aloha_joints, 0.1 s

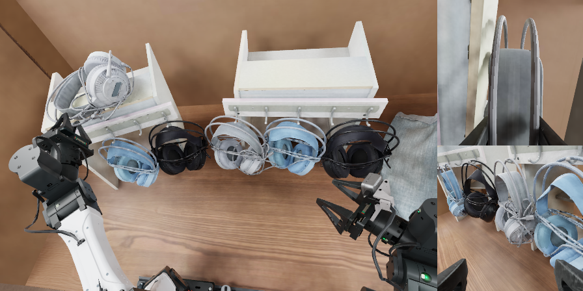R joints -15 36 31 -13 -67 -7, 225 -149 295, 61 79 -12, 77 -62 -17, 64. L joints 44 67 66 2 24 -102, 328 468 446, 94 34 1, -7 18 98, 31. Camera -9 -15 859, 53 20 -82, 11 -98 -17
[0.761, 1.165, 1.148, 0.027, 0.427, -1.778, 0.33, -0.257, 0.636, 0.544, -0.220, -1.165, -0.116, 0.68]

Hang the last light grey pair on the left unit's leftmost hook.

[0.716, 1.093, 1.275, -0.130, 0.517, -1.627, 0.00, -0.257, 0.636, 0.544, -0.220, -1.165, -0.116, 0.69]
